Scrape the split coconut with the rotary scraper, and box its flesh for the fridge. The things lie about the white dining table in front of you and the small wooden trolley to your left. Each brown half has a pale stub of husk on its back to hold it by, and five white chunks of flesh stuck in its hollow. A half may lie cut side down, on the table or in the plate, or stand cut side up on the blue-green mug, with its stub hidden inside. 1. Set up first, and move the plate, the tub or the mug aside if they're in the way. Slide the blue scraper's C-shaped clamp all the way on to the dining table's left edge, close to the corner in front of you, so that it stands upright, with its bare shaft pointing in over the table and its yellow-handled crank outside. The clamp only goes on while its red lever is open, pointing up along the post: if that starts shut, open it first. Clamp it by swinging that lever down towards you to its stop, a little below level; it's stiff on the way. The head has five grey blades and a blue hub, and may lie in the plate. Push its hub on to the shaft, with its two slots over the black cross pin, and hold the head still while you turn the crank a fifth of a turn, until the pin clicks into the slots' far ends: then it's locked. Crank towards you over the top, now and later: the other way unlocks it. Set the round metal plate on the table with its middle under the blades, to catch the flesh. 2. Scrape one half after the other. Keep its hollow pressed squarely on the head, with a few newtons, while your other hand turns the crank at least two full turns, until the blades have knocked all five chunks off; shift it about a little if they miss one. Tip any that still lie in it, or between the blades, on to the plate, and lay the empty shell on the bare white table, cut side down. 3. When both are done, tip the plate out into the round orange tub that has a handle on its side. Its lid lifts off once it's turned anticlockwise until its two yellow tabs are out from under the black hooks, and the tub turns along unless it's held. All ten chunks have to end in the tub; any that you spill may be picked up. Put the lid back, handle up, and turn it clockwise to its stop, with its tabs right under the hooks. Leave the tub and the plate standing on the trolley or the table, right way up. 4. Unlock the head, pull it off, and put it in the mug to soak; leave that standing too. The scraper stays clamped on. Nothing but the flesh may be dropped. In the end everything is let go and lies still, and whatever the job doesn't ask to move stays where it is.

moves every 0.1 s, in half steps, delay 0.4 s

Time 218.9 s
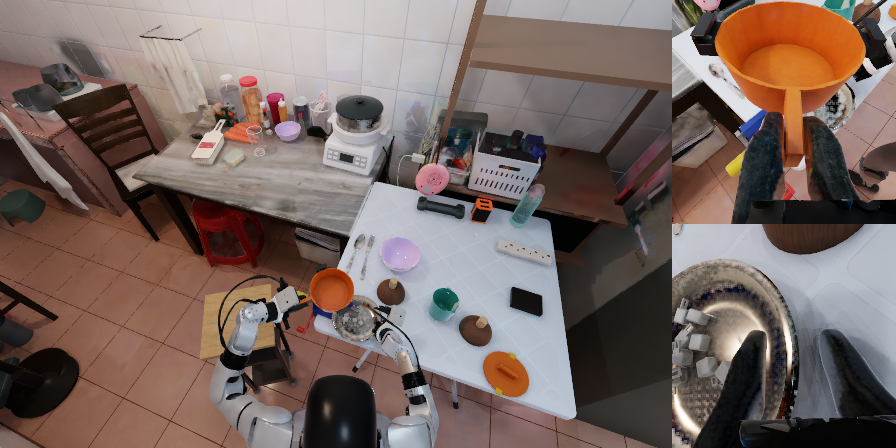C550 R534754356492569572586541470033e553725282 L478705351576547545540520411010e431704294

hold
hold
R502504499500502500467
R504510499500502500467
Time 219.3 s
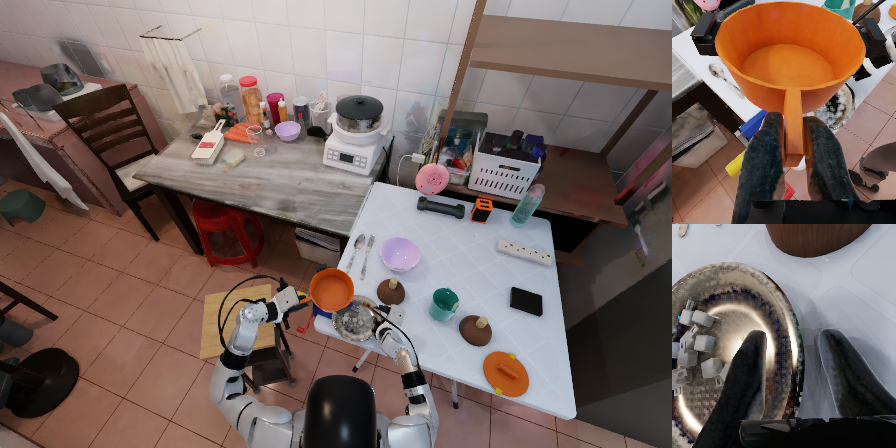C550 R533753356491568572586542471033e552725282 L478705351576547545540520411010e431704294

R504510499500502500481
R504508499500502500492
R503508497497500499492
R503508497497500499492
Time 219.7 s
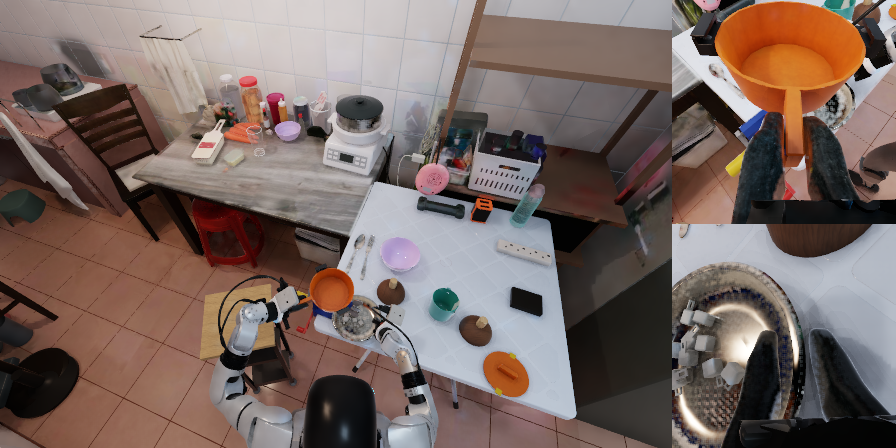C550 R533753356491568573586542471014e552725282 L478705351576547545540520411010e431704294

R508490493
R514472492
R545468482
R568470477
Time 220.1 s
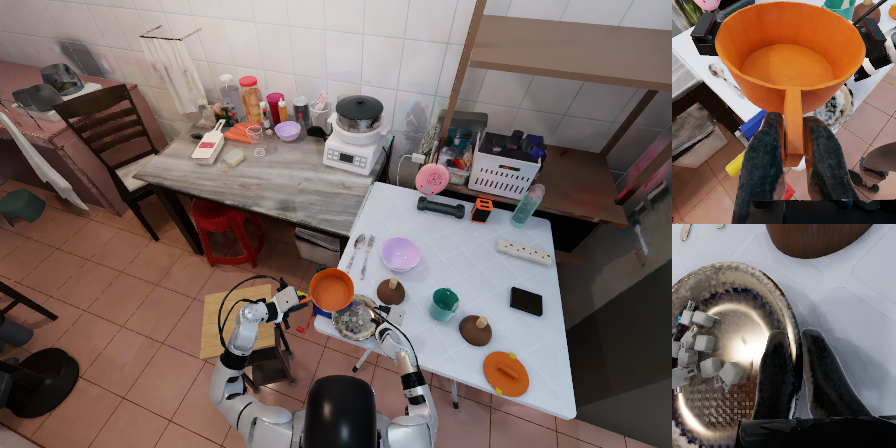C550 R533753357491567573586543471008e552725281 L478705351576547545540520411010e431704294

R587478470 L515500468500508500491
R587480470 L528500435500518500491
R590478473 L544498399501528497491
R593476474 L553494384503534497491
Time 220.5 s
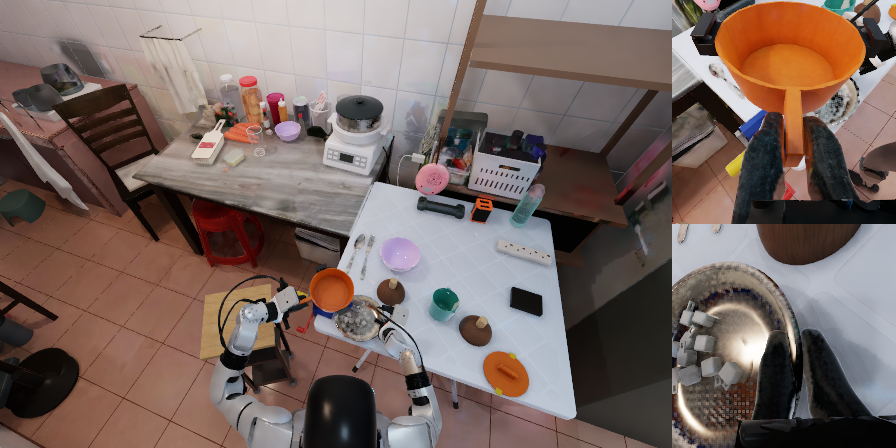C550 R540750354494569572587540470008e557723279 L478705351576547545540520411010e430705293

R588456484505500502492 L559498378500536496491
R588438493508498499492 L563502376500534496491
R571414511509496496492 L569526391496522495491
R558402520510498494492 L574546404492512497491
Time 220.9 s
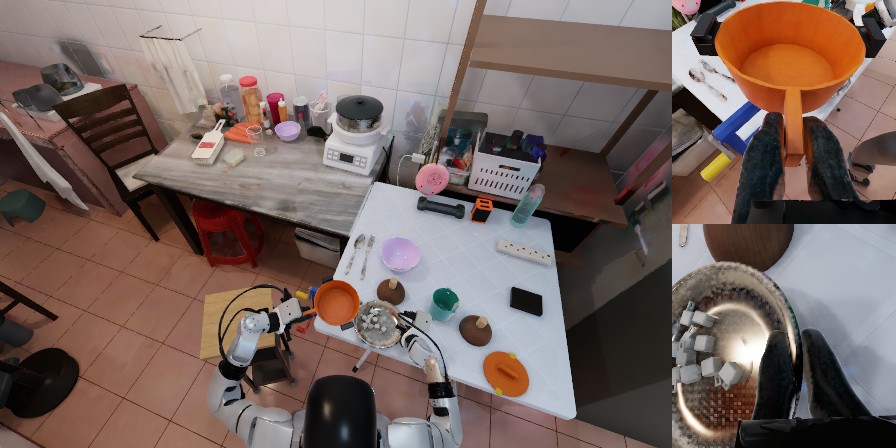C550 R554749348493569572587540470008e565719274 L483706340580547537532520407010e429707290

R553402535513502495492 L578574437486496497491
R562412538512506493492 L582596457480486497491
R573434544512514491492 L580608485476476494491
R581454545509522490492e499474541 L581610498476470493491
